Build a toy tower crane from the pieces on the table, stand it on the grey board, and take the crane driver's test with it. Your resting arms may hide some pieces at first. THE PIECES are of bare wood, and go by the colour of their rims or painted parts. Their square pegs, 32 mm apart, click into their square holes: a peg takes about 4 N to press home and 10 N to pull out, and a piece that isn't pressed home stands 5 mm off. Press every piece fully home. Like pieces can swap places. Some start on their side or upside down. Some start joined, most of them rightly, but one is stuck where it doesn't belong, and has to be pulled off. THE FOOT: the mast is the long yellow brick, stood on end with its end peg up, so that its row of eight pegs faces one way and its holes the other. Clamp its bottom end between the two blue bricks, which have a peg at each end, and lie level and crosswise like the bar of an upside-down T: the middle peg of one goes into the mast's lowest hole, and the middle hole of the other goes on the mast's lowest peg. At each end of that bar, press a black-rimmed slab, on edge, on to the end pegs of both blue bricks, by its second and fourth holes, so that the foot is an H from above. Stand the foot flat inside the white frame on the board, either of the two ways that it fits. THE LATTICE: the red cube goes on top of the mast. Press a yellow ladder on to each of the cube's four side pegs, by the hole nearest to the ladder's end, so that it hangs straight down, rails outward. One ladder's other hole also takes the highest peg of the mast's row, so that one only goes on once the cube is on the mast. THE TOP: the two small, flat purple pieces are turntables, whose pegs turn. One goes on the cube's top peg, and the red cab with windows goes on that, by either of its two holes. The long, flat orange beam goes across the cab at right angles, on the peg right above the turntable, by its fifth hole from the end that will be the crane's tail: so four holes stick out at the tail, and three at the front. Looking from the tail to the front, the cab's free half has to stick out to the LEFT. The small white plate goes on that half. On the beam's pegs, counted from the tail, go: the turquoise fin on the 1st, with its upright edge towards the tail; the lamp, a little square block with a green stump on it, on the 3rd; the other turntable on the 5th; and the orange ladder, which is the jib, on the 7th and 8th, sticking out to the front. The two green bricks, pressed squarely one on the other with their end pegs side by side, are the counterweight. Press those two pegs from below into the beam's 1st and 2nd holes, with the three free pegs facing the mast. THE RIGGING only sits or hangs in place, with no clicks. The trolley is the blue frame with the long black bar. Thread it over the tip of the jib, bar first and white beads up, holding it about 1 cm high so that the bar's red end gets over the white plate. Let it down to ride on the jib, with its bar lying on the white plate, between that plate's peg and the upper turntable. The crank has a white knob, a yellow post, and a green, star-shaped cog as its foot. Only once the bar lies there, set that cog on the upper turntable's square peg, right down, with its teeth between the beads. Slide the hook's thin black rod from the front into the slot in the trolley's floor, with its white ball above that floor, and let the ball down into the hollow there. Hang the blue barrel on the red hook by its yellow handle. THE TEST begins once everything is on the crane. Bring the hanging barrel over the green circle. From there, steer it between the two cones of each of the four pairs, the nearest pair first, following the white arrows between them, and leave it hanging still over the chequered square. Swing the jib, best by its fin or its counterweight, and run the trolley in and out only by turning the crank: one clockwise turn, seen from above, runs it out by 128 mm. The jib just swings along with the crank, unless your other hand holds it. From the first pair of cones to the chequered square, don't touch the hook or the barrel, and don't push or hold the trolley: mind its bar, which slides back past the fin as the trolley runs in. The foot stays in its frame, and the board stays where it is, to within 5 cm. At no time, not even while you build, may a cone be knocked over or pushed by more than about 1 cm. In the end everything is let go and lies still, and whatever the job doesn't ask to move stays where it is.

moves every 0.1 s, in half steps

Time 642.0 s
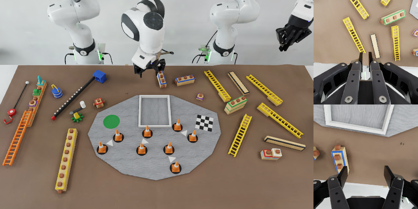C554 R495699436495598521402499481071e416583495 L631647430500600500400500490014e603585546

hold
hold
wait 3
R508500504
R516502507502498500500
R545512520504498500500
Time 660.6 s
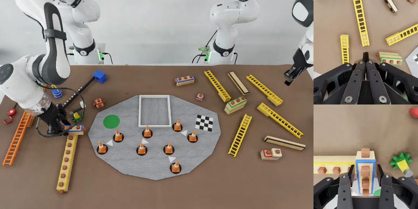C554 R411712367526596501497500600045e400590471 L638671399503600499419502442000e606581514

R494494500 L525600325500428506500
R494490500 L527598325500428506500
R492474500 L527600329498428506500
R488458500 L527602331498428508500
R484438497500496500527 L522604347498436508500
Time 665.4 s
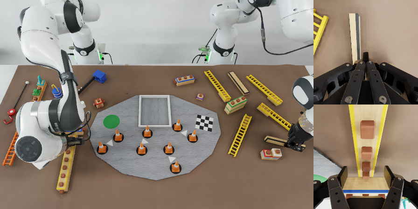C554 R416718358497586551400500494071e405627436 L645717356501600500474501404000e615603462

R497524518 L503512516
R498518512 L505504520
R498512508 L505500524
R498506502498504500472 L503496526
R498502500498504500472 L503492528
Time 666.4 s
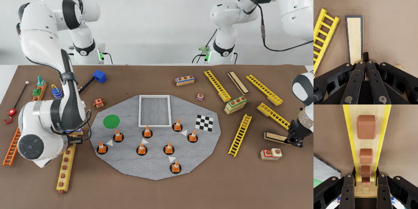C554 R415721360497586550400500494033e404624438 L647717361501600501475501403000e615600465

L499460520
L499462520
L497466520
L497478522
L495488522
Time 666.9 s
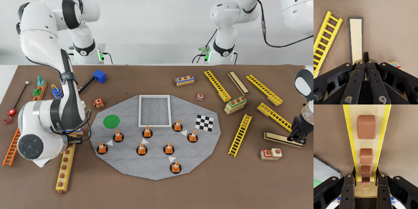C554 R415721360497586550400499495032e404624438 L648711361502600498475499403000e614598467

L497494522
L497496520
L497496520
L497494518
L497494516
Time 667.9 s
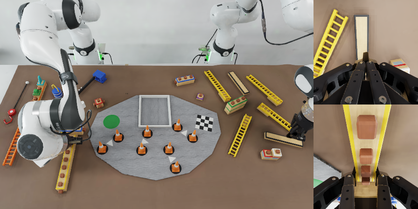C554 R416721360498586550400499496032e404624438 L648711364501600500473500404000e614596469

L498502496
L498502496
L500502496
L500502496
L500502496
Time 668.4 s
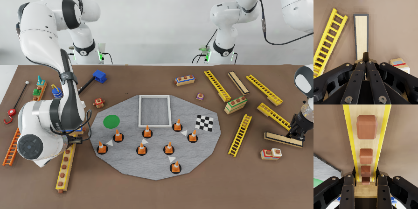C554 R416721360498586551400499496032e404624438 L647711364500600500473500404000e614596469

L500502496
L500502496
L502502496
L502502496
L502502496
L502502496
L500502496
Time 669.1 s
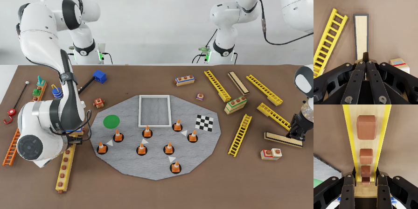C554 R416721360498586551400500496032e404624438 L647711364500600500473500404000e614596469

L500502496
R500500500498500500467 L500502496
L500502496
L500502496
L500502496
L500502496
L502502496
L502500496
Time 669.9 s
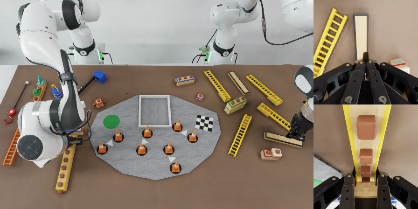C554 R416721360498586551400500496032e404624438 L647711364500600500473500404000e614597469

hold
hold
hold
hold
hold
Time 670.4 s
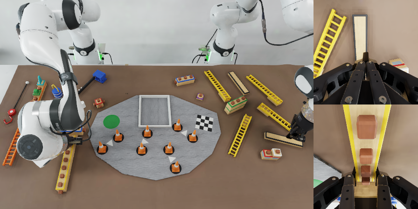C554 R416721360498586550400500496032e404624438 L647711363500600500473500404000e614597469

hold
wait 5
R500496502
R500492502
R500474502
R500458504
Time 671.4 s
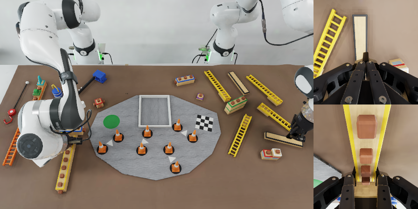C554 R416721360498587549400500496032e404623439 L647711363500600500473500404000e614597469

R508436508500492496490
R513418517498488494490
R535412533495472484490
R554414550491458478490
R575424569483440469490
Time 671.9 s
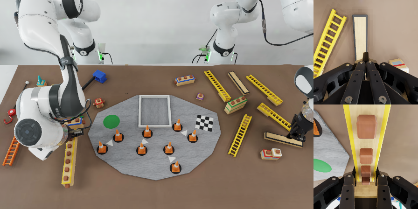C554 R421709362499589545402508481032e404614444 L648711363500600500473500404000e614597469

R589434581477428465490
R592440594475420463490
R592442602475416463490
R588444601473412467490
R586444599471412469490
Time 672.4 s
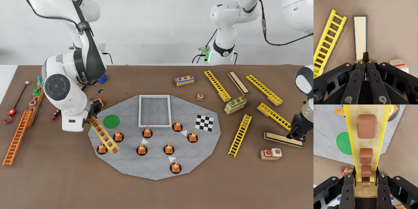C554 R440700375502595530431523432032e406595464 L648711363500600500473500404000e615597469

R586446595469410473490
R584444593469410477490
R587446589467410481490
R589446587467408485490
R595452590464408489490
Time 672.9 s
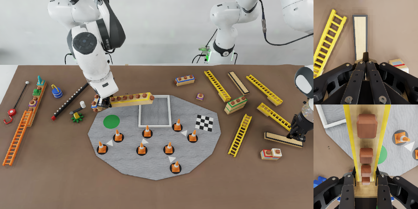C554 R458692391505599512485512402032e409584486 L648711363500600500473500404000e615597469

R603460592464406491490
R614474600462406495490
R622486605462406497490
R630496611462406501490
R634502613462406505490
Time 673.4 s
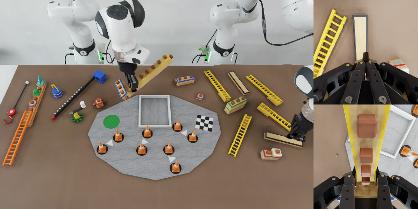C554 R481690410509599492545489411032e411581505 L648711363500600500473500404000e615597469

R638506613462408509490
R636506609459408512490
R636506605457408516490
R638506603457406518490
R642506602457408522490
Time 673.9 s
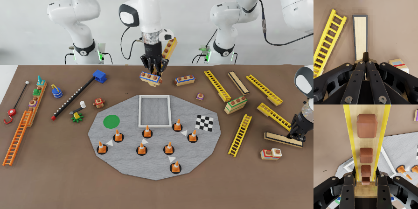C554 R506694432511596473587477457032e413581512 L648711363500600500473500404000e615597469

R648508602459408524490
R656514600461412527490
R666516598465418527490
R659524584473430523490
R645532570479442521490
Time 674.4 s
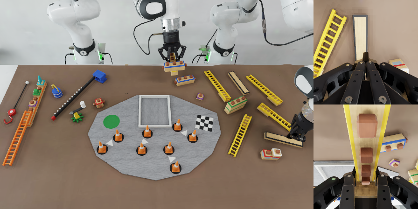C554 R527698452513588454599493516032e419583505 L648711363500600500473500404000e615597469

R616540543487462514490
R591546522494476508490
R568540505498490502490
R552530492
R545512488
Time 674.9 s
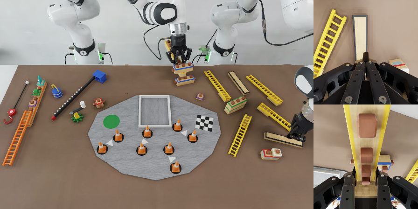C554 R535709458514588454595501530032e427587490 L648711363500600500473500404000e615597469

R541496488494502496490
R541486488494502494490
R538482489494502494490
R536482489494502494490
R536482489494502494490
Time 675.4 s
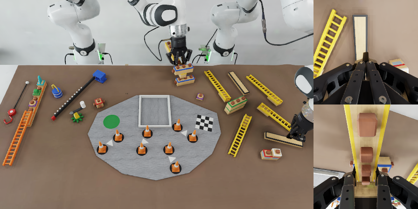C554 R536710458514587454595501531032e428588488 L648711363500600500473500404000e615597469

R536482489494502494490
R532486491496502496490
R524492495
R516498497
R506502498
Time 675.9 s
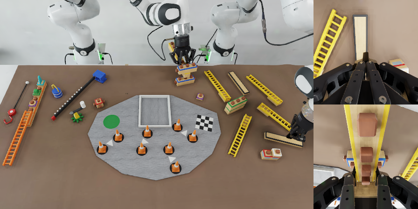C554 R541708456516586452595499530032e430589486 L648711364500600500473500404000e614597469

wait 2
R496496502
R496494500
R496494500
R496494500
R496494500
R496494500
R496494500
R496496500
R496496498
R494496498
R496496498
R496496498
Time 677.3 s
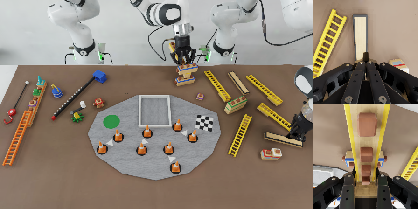C554 R541708456516586452595499530032e430590486 L648711364500600500474500404000e614597469

R494498500
R494502500
R494502502
R496502502
hold
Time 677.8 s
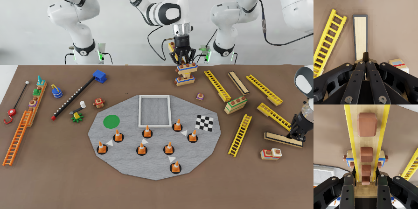C554 R540708456516586451595500530032e430589486 L648711364500600500474500404000e614597469

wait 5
R506504502504500500490
R510508502506500500490
R508510500506500500490
R508510500
R508510500
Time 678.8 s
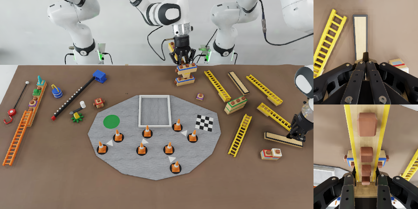C554 R540708456515586451596500529032e429589486 L648711364500600500474500404000e614597469

R508510502
R510510504
R510510504
R508510502
R508510502
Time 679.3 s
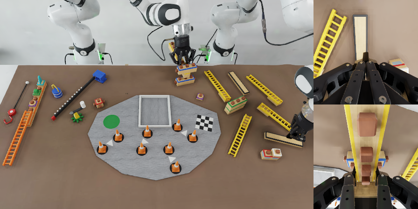C554 R540708456516587452596499529032e430590486 L648711364500600500474500404000e614597469

R508508500
R508504498
R506502496
R504500496
hold
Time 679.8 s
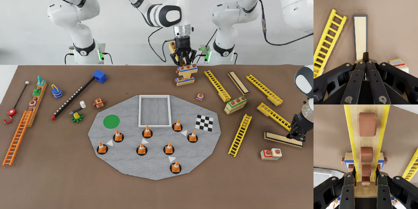C554 R541709456516587454595499530032e430590484 L648711364500600500474500404000e614597469

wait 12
R496498498
R496498498
hold
R496500498
hold
R496502500
R498504500
R498504500
R498508500
R498510500
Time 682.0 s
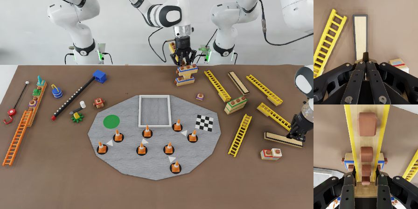C554 R541710456515587454595499530032e431591484 L648711364500600500474500404000e614597469

R498510500
R498512500
R498512502
R498514502
R498512502
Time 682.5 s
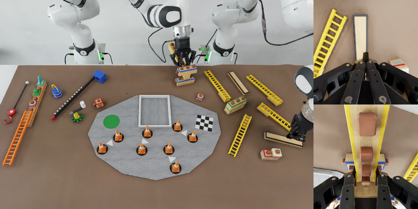C554 R541710456515587454595500530032e431591484 L648711364500600500474500404000e614597469

R500510502
R502510502
R502508500
R502508500
R502508502
